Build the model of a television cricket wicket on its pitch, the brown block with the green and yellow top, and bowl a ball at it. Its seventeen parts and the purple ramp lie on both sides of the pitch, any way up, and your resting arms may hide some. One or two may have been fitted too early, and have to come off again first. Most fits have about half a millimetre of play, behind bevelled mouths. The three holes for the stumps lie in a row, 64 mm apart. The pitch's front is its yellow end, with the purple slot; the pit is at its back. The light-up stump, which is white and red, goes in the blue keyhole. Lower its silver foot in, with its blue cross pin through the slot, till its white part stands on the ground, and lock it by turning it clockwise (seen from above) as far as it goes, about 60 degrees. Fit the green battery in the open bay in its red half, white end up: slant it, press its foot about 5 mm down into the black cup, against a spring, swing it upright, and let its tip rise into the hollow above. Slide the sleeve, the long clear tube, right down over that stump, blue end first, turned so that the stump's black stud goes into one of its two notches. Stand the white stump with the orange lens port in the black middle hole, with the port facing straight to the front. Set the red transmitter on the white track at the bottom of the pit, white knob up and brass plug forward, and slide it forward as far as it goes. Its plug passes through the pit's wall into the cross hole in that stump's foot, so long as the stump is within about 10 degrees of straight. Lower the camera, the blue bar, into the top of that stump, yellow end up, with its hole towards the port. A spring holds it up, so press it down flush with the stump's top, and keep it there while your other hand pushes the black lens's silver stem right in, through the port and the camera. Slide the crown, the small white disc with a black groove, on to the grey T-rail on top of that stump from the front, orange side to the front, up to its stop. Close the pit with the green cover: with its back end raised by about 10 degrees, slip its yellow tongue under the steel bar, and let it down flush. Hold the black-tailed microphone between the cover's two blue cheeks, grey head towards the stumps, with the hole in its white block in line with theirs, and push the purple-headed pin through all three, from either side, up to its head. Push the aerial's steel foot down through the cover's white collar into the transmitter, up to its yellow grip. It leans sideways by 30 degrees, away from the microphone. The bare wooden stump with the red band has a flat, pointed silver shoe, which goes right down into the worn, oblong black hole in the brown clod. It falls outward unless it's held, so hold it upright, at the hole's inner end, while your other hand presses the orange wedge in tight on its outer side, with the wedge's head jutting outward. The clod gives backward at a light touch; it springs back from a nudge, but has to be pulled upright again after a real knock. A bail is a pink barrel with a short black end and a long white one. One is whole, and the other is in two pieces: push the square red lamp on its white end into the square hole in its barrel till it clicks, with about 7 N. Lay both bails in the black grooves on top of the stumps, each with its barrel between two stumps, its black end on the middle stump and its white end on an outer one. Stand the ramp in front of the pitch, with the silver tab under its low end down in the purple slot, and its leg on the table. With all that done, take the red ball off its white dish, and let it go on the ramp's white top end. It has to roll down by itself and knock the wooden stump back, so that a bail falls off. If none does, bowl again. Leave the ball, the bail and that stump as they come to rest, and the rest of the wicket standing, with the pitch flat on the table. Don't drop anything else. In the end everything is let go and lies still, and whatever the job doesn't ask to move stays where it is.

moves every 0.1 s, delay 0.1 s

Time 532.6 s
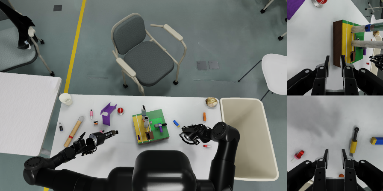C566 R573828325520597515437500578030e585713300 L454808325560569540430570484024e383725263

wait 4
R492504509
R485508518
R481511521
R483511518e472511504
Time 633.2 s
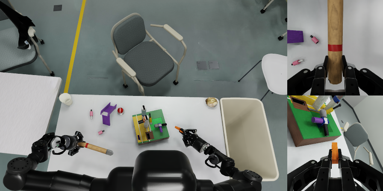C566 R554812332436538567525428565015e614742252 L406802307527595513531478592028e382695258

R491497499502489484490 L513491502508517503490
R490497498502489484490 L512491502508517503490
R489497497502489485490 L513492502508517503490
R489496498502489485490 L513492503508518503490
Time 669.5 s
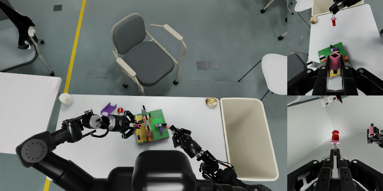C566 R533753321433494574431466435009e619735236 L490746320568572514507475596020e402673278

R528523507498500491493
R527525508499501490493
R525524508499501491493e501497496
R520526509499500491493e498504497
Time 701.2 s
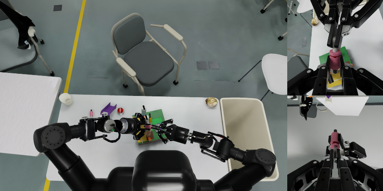C566 R507746319406515531469507405009e619717271 L503755321569570518506470595020e414672289

L504496498
L503498499
L502498499
L502498500
L502498500
L502498500
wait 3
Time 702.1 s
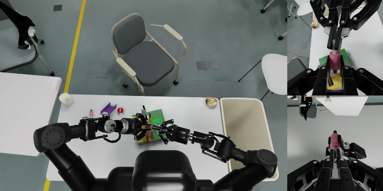C566 R508746318406515531470507405009e619717271 L504754320570569517507469595020e414672289

R500500500500500500514
R500500500500500500514
R500500500500500500510
L498503500
L498503500
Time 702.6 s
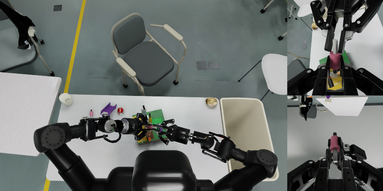C566 R508746318406515531469507405021e619716270 L505753320571569517507469595020e414672289

L498502501
L498502501
R510498496 L498502501
R520496493 L498502501
R525496493 L498502501
R526495494 L498502501
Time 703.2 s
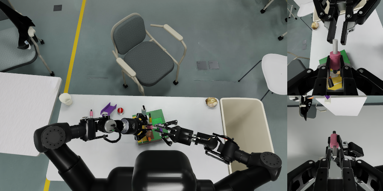C566 R514745316406515531470507405021e622712266 L505753320571569517507469595020e414672290

R529490497 L498506504505505502490
R532485500 L498509507510510504490
R524488502 L499508505507508503490
R523490503 L499509506508509502490
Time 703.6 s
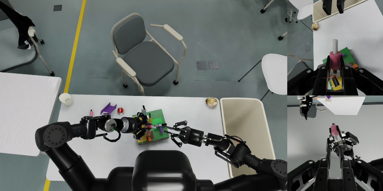C566 R523741315406515531470507405021e625705259 L505755322570569517516461591020e415673291

R525487502 L498511509512512503490
R518491503 L497512511513513504490
R506497502 L498512511512513504490
L498512512512513503490
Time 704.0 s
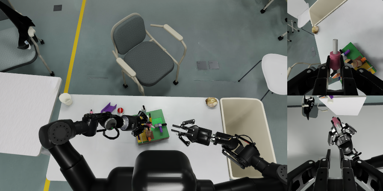C566 R531738315406516531469507405021e627700254 L504758326570570516534448578020e417674293

L498512511513513503490
L497513510513513503490
L498513509513513503490
L498514509513513503490
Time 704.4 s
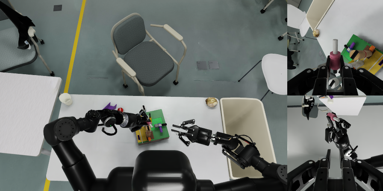C566 R531738315406516531469507405021e627700254 L503763331570570516550436558020e420676296

L499515507513513503490
L500515506512512503490
L500514504510510503490
L500512503508507502490
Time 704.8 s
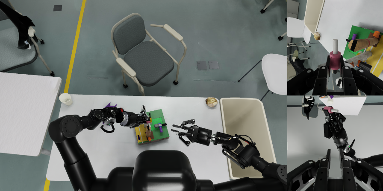C566 R531737315406515531470507405021e627700254 L503769334570570517563429532020e422680299

L500510502506506501490
L500509500505505501490
L501508500505504501490
L501507500505503501490
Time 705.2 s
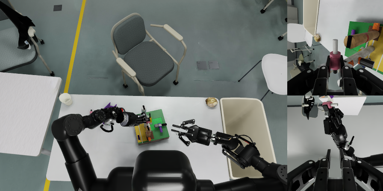C566 R531737315406515531470507405021e627700254 L503771335570569518566428522020e423681301

L500508499504504501490
L500508499504504501490
L500505500
hold
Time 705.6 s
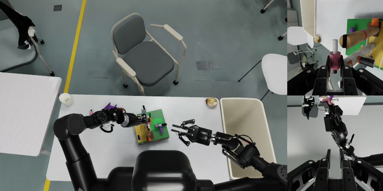C566 R531737315406515531470507405021e627700254 L503774335570569519568428514020e424683302

hold
hold
L500504499499501500490
L499507499499502500490
L499505499
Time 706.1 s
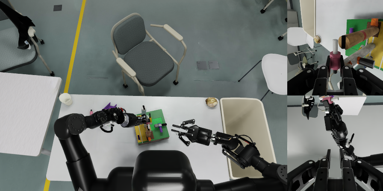C566 R531737315406515531470507405021e627700254 L502776335570569517568428513020e424684302

L499504499
L500505500500501500490
L500506500
L500506500
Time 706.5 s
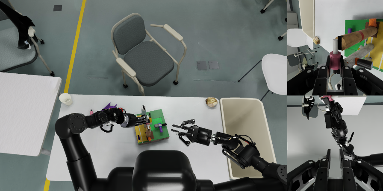C566 R531737315406515531470507405021e627700254 L502777335570569517568428513020e425685303

L500506500
L500506500
L500503500
hold
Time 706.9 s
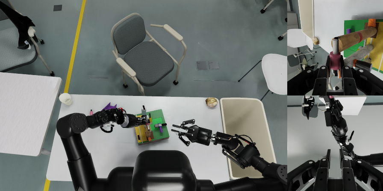C566 R531737315406515531470507405021e627700254 L503779335570569517568428513020e425686304

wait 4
L500500500
L500500500500500500514
L500500500500500500512
L500500500500500500510
hold
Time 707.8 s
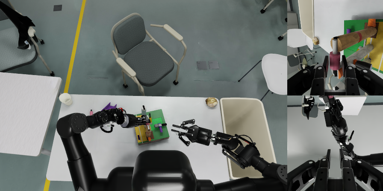C566 R531737315406515531470507405021e627700254 L502779335570569517568428513030e425686304

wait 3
L492491498
L484483496
L478478498502501499500
L476479500503502498500
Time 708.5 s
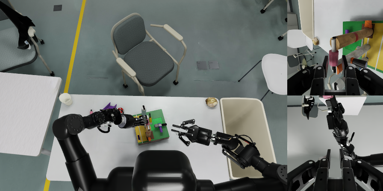C566 R531737315406515531470507405021e627700254 L498776333570570515569428512030e421684301

L470487503504504497493
L466495506506505496493
L472500507505503497495
L472504505504502498500
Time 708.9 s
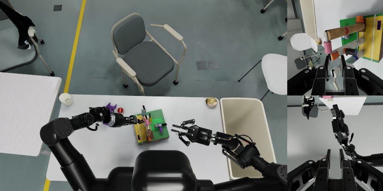C566 R531737315406515531470507405021e627700254 L487772334573567514567426502024e412683296

L468507505505502498500
L463509505505501498500
L478505503503500498500
L478507503504499499500e481512490
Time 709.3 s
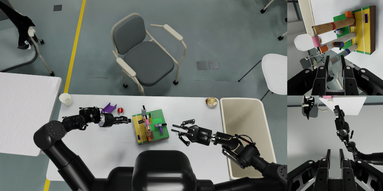C566 R531737315406515531470507405021e627700254 L474775335575564516565425494024e404687292

L472510502507500499500e477516486
L463514502507499499500
L478508501504499500500
L478510501504497501500
